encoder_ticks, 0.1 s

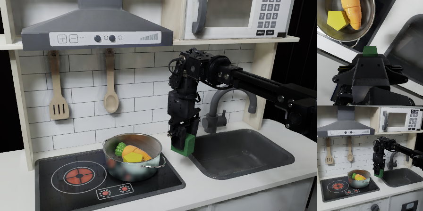R joints 5 6 -6 0 91 -22, 318 25 86, -1 1 -100, 44 -90 -1, 26. Camera -99 289 356, 83 -41 -38, -42 -90 4
2099,2118,1980,2052,3079,1803,26

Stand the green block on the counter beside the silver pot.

2063,2116,2040,2047,3019,1771,0
